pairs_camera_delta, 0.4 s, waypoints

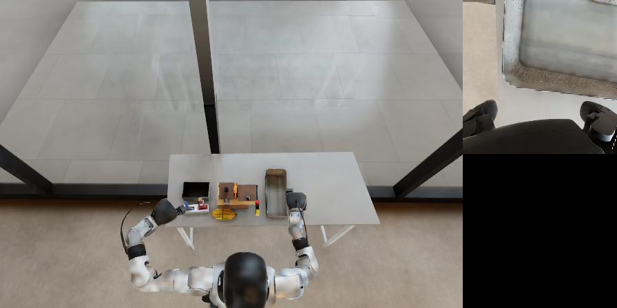R 285 244 1200, 13 53 84, -13 -83 54, 95, tips -29 42 124, -28 152 116, -53 60 56. L -228 253 1064, 13 26 96, 86 -52 3, 48, tips 4 55 129, 5 111 133, 42 40 58. Camera 1204, -1 -53 -85

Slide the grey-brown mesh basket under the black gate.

R: position x=+13 y=+19 z=+41 rotation rx=-0.4 ry=+6.4 rz=+8.1 | L: position x=-1 y=+1 z=-3 rotation rx=-0.1 ry=+1.4 rz=+0.0 grip=-4
